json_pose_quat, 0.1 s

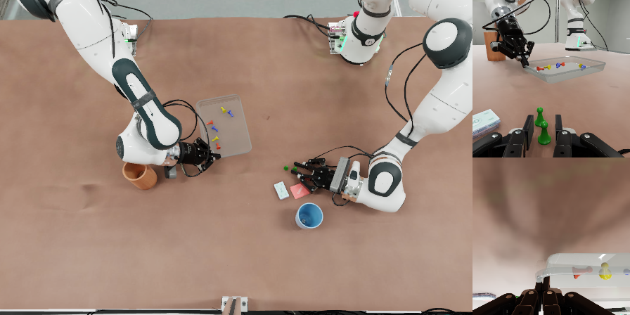R 488 -58 31, -16 73 -67, -98 -21 0, 4. L 532 230 20, -41 -90 -18, -91 41 1, 29. Camera 866 32 1037, -35 -2 -94, 0 100 -2
{"right": {"position": [0.488, -0.058, 0.031], "rotation": [0.256, -0.710, 0.573, 0.319], "gripper": 0.004}, "left": {"position": [0.532, 0.230, 0.020], "rotation": [0.538, 0.419, -0.645, 0.344], "gripper": 0.029}}

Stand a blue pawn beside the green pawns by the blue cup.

{"right": {"position": [0.488, -0.058, 0.030], "gripper": 0.000}, "left": {"position": [0.529, 0.230, 0.019], "rotation": [0.537, 0.415, -0.650, 0.344], "gripper": 0.030}}
